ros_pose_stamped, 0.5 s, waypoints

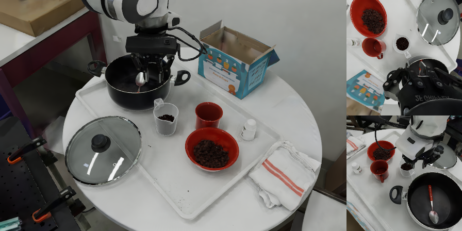R 583 46 174, -5 -5 -100, -74 67 0, 34. Camera 197 -524 711, 44 54 -72, 78 -62 2
pose: {position: {x: 0.5833, y: 0.0459, z: 0.1743}, orientation: {x: 0.406, y: -0.913, z: 0.011, w: 0.031}}
gripper: {position: 0.0344}

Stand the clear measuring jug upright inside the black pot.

pose: {position: {x: 0.6007, y: -0.0570, z: 0.1406}, orientation: {x: 0.418, y: -0.908, z: -0.035, w: 0.016}}
gripper: {position: 0.0341}
